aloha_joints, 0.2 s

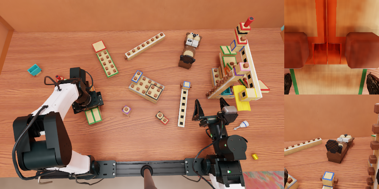R joints 2 1 1 -3 -4 6, 242 -233 189, 100 8 -4, 8 -99 -10, 96. L joints 6 100 58 -47 0 -12, 286 276 25, 1 -1 -100, 30 -95 1, 89. Camera 60 34 796, 34 -1 -94, -3 -100 0
[0.099, 1.748, 1.004, -0.825, 0.008, -0.206, 0.92, 0.027, 0.016, 0.026, -0.058, -0.066, 0.102, 1.00]

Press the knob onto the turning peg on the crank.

[0.105, 1.715, 1.071, -0.910, 0.008, -0.198, 0.94, 0.027, 0.016, 0.026, -0.058, -0.066, 0.102, 1.00]
